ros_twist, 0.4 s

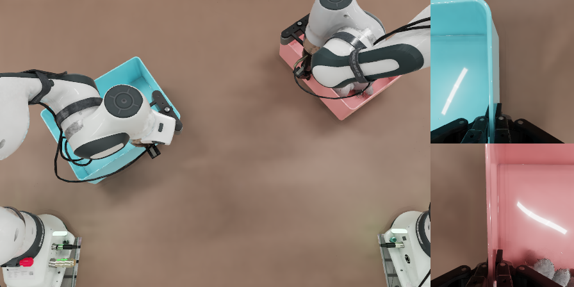R 479 -257 89, 5 -8 -100, 58 -81 9, 3. L 254 227 97, 12 6 -99, -82 -55 -13, 3. Camera -91 27 1040, 34 1 -94, -1 -100 -1

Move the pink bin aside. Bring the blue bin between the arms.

right_twist: {linear: {x: 0.026, y: 0.032, z: -0.001}, angular: {x: 0.00, y: -0.01, z: 1.04}}
right_gripper: {position: 0.000}
left_twist: {linear: {x: -0.026, y: -0.265, z: -0.001}, angular: {x: 0.00, y: 0.01, z: -1.04}}
left_gripper: {position: 0.000}
